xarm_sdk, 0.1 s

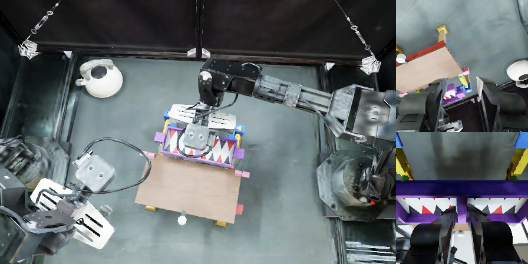R 50 -16 187, -45 7 -89, -16 -99 0, 12. L -112 186 295, 37 -12 -92, 52 85 10, 41. Camera -184 -12 924, 35 0 -94, 4 -100 1
right.set_servo_cartesian([49.9, -15.7, 187.2, 179.8, 27.3, -9.5])
right.set_gripper_position(158)
left.set_servo_cartesian([-111.7, 185.6, 294.9, 173.9, 21.8, 146.3])
left.set_gripper_position(545)

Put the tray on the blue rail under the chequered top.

right.set_servo_cartesian([63.9, -14.3, 188.4, 179.9, 27.7, -10.3])
right.set_gripper_position(0)
left.set_servo_cartesian([-111.6, 185.7, 295.1, 173.9, 21.8, 146.3])
left.set_gripper_position(558)
